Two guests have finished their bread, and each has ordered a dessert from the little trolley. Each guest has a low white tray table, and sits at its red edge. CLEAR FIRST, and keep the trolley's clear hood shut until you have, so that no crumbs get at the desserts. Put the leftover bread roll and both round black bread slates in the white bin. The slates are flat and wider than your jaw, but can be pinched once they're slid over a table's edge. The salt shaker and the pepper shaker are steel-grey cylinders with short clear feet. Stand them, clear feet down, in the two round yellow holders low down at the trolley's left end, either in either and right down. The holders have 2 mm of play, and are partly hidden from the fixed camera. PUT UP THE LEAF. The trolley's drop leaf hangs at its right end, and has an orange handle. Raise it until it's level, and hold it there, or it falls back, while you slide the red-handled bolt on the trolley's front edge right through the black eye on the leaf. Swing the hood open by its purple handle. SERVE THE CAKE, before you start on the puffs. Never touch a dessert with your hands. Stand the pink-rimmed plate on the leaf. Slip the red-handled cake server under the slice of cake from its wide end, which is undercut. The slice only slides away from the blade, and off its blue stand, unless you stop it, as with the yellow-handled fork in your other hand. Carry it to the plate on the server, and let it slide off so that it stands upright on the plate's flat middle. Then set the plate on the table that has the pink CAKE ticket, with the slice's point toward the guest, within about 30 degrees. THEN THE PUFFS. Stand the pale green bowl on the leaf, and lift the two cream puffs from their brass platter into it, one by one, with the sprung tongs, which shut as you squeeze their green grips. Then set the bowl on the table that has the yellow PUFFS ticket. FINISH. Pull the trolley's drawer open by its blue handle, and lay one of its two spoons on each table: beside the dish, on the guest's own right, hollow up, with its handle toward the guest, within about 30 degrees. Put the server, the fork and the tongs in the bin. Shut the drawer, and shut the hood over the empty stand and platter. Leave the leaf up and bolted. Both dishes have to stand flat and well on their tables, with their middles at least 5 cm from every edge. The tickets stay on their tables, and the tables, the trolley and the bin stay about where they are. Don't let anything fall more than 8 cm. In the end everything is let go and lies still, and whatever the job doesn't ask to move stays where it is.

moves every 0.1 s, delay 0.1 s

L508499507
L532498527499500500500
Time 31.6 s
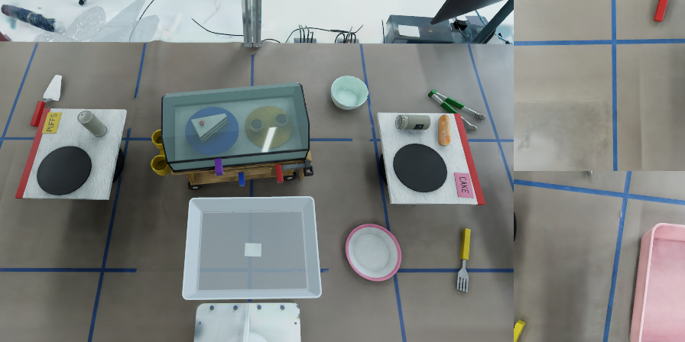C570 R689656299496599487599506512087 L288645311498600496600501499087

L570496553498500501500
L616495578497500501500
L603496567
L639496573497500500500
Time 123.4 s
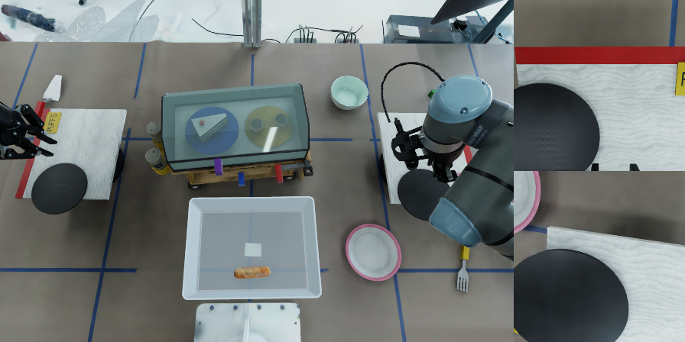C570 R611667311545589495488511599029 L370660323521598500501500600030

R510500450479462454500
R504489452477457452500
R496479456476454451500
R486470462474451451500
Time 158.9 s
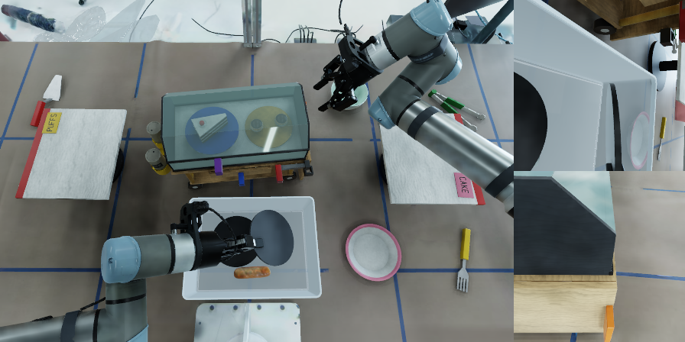C570 R541669366442581494489500599070 L500674267579559515558419511006

hold
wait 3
L500506499
L500512499
L500518499
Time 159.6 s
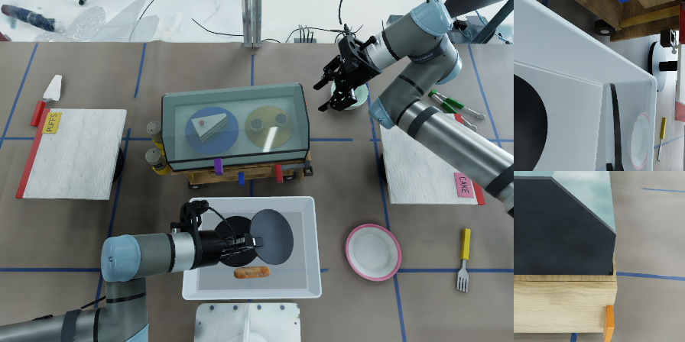C570 R541669366442581494489500599070 L500674268579559515558419511006

L500522499
L500524498
L500525498
L500523498
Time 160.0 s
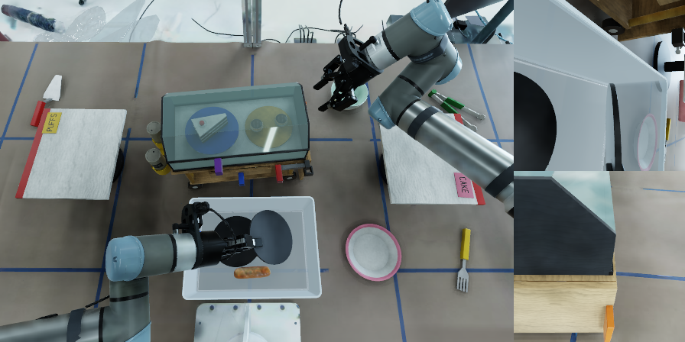C570 R541669366442581494489500599070 L500679268579559515558419511006

L501517498
L501511498
L501506498500500500540
L501503498500500500540
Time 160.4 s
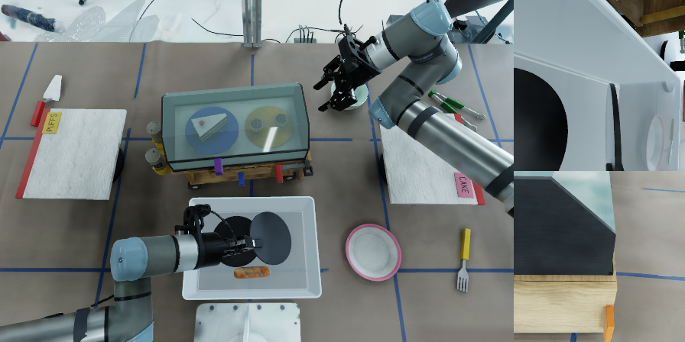C570 R541669366442581494489500599070 L500683268579559515558419511006

L501502499500500500540
L501501499500500500540
L500500499500500500540
L500500499500500500538
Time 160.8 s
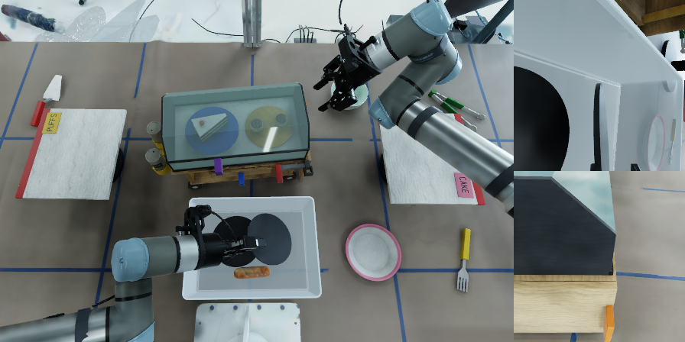C570 R541669366442581494489500599070 L500684268579559515558419511039

L500500500500500500525
L500499500500500500525
L500499500500500500516
hold
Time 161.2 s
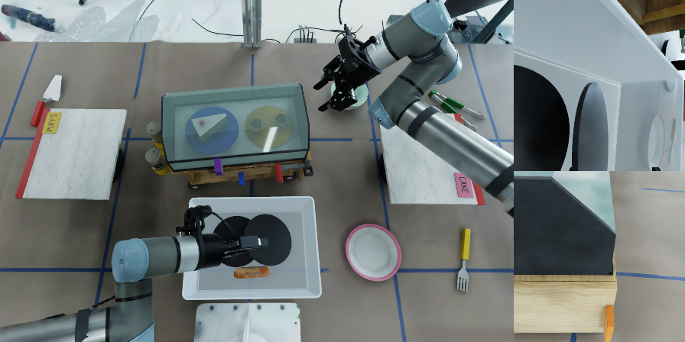C570 R541669366442581494489500599070 L500684268579559515558419511069

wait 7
L496496500
L492491499
L489487498
L487483498
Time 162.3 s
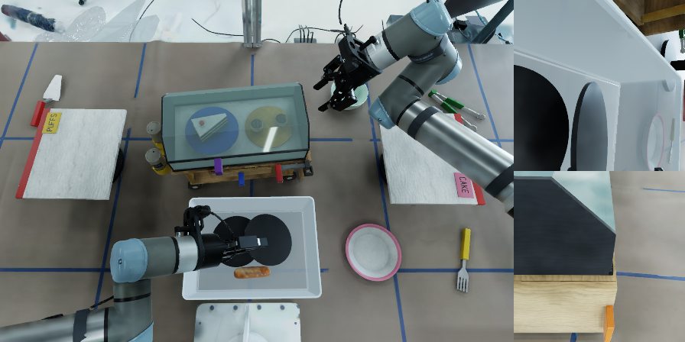C570 R541669366442581494489500599070 L499683267579559515558419511071

L486482498
L485480498
L487483499
L490481499
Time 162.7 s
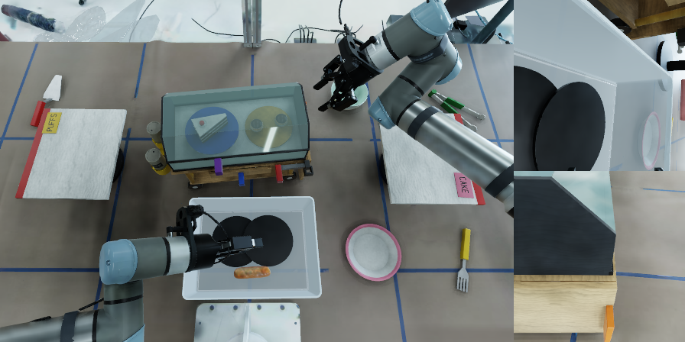C570 R541669366442581494489500599070 L496679267579559515558419511071

L493480500
L495478500
L497476501
L497475501
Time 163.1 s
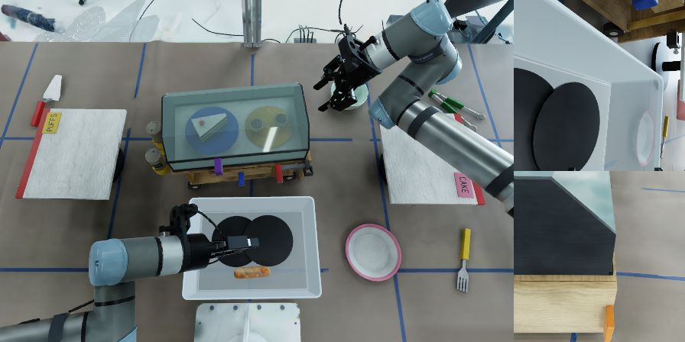C570 R541669366442581494489500599070 L494674266579559515558419511071

L498475501
L498478501
L499484501
L499490501
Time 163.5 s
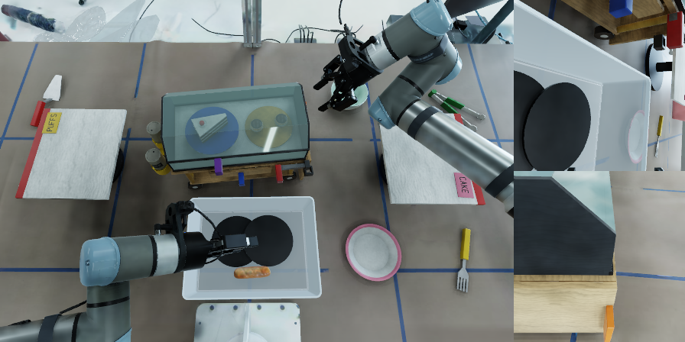C570 R541669366442581494489500599070 L494669266579559515558419511071

L499494501
L499497501
hold
hold
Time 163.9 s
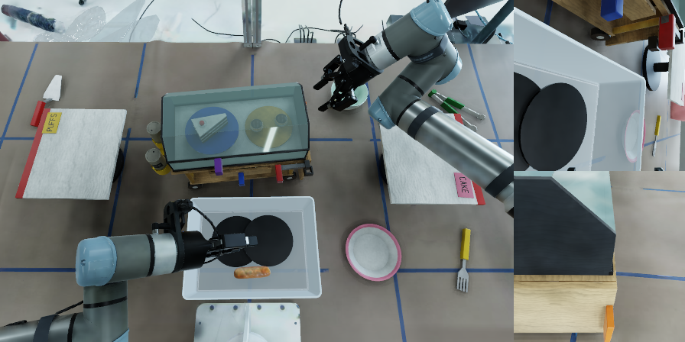C570 R541669366442581494489500599070 L493667266579559515558419511071

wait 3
L502501501
L505503503501500502500
L509505508501500504500
L515508514502500508500
L520510521503499511500
